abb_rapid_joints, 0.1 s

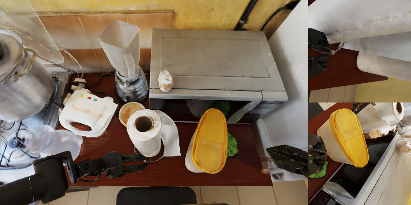R joints 56 -37 -83 -156 -50 59 60, 248 -321 306, 50 51 -70, 71 -70 0, 0. L joints -29 72 -79 -123 33 1 -15, 254 51 58, 16 -84 -52, -98 -19 1, 8. Camera 163 17 816, 44 0 -90, -1 -100 0
T_ROB_R: MoveAbsJ [55.7,-37.2,-83.0,-156.4,-49.8,58.7,60.0], vmax, fine, tool0;
T_ROB_R: g_MoveTo 0.0;
T_ROB_L: MoveAbsJ [-28.5,72.3,-78.5,-122.7,32.6,1.0,-14.5], vmax, fine, tool0;
T_ROB_L: g_MoveTo 7.7;

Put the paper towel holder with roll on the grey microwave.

T_ROB_L: MoveAbsJ [-30.0,75.4,-77.2,-127.9,34.8,3.0,-14.3], vmax, fine, tool0;
T_ROB_L: g_MoveTo 0.0;
